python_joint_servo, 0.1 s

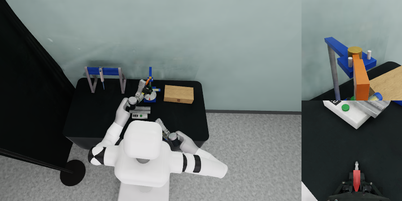R joints 3 49 -50 -119 41 34 -15, 321 -67 14, 51 48 -71, 69 -72 0, 13. L joints -26 8 25 -89 -16 35 -2, 612 20 197, 85 -43 -31, -45 -89 0, 16. Camera -157 -39 1333, 49 3 -87, 8 -100 1
right.servo_j([0.047, 0.863, -0.874, -2.082, 0.712, 0.593, -0.259])
right.gripper.move(0.013)
left.servo_j([-0.448, 0.141, 0.433, -1.551, -0.283, 0.613, -0.034])
left.gripper.move(0.016)

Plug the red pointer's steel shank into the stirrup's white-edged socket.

right.servo_j([0.047, 0.866, -0.871, -2.088, 0.718, 0.594, -0.259])
right.gripper.move(0.000)
left.gripper.move(0.002)
